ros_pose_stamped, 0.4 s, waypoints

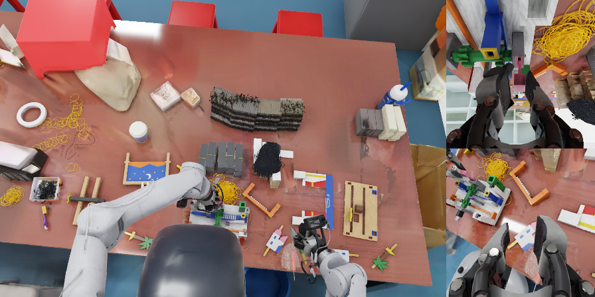R 355 -297 192, 69 47 -55, 37 -88 -30, 31. L 455 -10 103, 0 -34 -94, 100 -4 1, 13. Camera 58 -50 1396, 44 2 -90, 8 -100 1
right_pose: {position: {x: 0.3554, y: -0.2966, z: 0.1915}, orientation: {x: -0.873, y: -0.104, z: -0.422, w: 0.221}}
right_gripper: {position: 0.0312}
left_pose: {position: {x: 0.4553, y: -0.0101, z: 0.1030}, orientation: {x: 0.712, y: 0.681, z: -0.119, w: 0.122}}
left_gripper: {position: 0.0135}

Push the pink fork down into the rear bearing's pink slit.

right_pose: {position: {x: 0.3550, y: -0.2955, z: 0.1913}, orientation: {x: -0.873, y: -0.104, z: -0.421, w: 0.223}}
right_gripper: {position: 0.0334}
left_pose: {position: {x: 0.4541, y: -0.0102, z: 0.0958}, orientation: {x: 0.712, y: 0.681, z: -0.119, w: 0.121}}
left_gripper: {position: 0.0000}
